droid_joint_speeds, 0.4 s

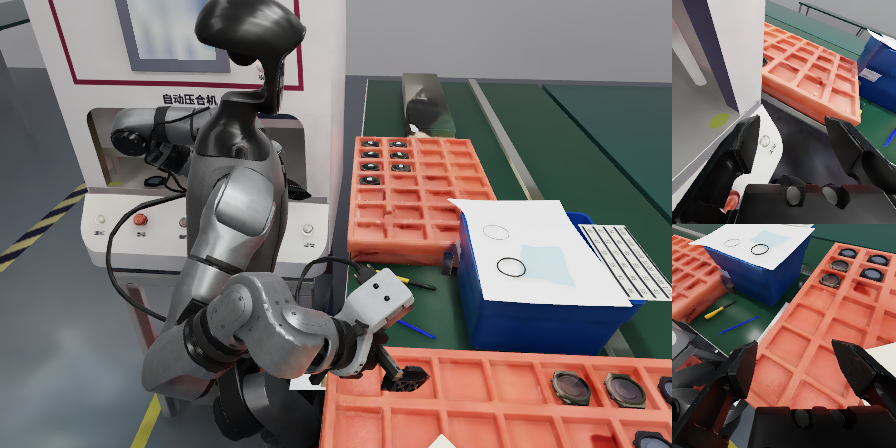R joints 21 -37 -71 -47 27 74 72, 168 -284 182, 76 31 -58, 34 -94 -5, 80. L joints 79 23 11 -46 -45 -17 -6, 102 247 109, 92 13 -38, 22 -95 22, 69. Camera 33 -637 606, 14 82 -55, 99 -16 0

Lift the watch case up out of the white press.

[0.00, 0.00, 0.00, 0.00, 0.00, 0.00, 0.00, 0.00, 0.39, -0.15, 0.04, 0.16, -0.34, -0.19, -0.14, 0.13]
